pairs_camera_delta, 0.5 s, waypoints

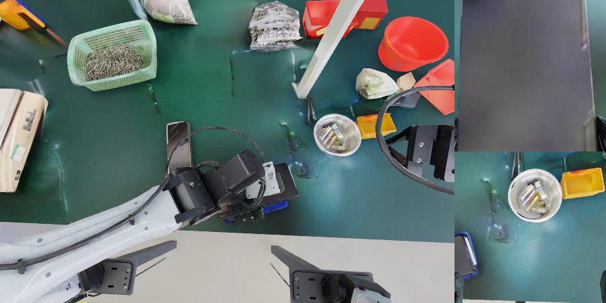R 309 -10 324, 1 -16 99, 100 0 -2, 98. L 65 98 526, 53 14 83, 25 92 -32, 97. Camera 619, -2 -32 -95

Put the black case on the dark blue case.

R: position x=+0 y=+0 z=+0 | L: position x=-2 y=+6 z=+6 rotation rx=-0.6 ry=-1.0 rz=+0.4 grip=-14
